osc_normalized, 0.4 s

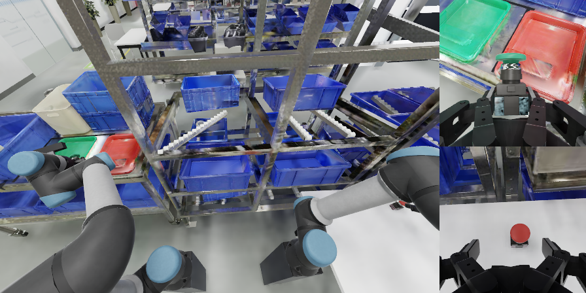R 149 -913 132, 62 -4 -78, -8 -100 -1, 85. L 396 727 360, 55 25 -79, 41 -91 -1, 39. Camera -112 77 978, 67 -3 -74, -8 -100 -3

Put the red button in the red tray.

[0.094, -0.108, -0.132, -0.012, -0.009, 0.016, -1.00, 0.000, 0.001, 0.002, 0.000, 0.000, 0.000, 1.00]
